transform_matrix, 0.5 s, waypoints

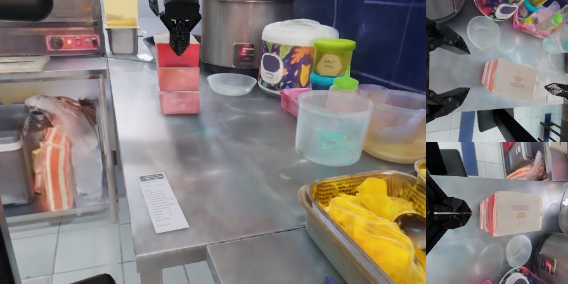R 325 68 212, 14 48 -87, 96 -29 -1, 0. L 426 408 261, -4 -47 -88, -100 9 0, 75. Camera -42 -861 399, 41 81 -41, 90 -44 3
right matrix: 0.256 0.957 0.139 0.325 0.827 -0.291 0.481 0.068 0.501 -0.008 -0.866 0.212; gripper: 0.000
left matrix: -0.079 -0.996 -0.042 0.426 -0.879 0.090 -0.468 0.408 0.470 -0.001 -0.883 0.261; gripper: 0.075

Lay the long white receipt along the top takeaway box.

right matrix: 0.254 0.957 0.142 0.322 0.827 -0.291 0.480 0.064 0.501 -0.005 -0.866 0.211; gripper: 0.040
left matrix: -0.078 -0.996 -0.039 0.426 -0.879 0.088 -0.469 0.409 0.471 -0.002 -0.882 0.264; gripper: 0.074
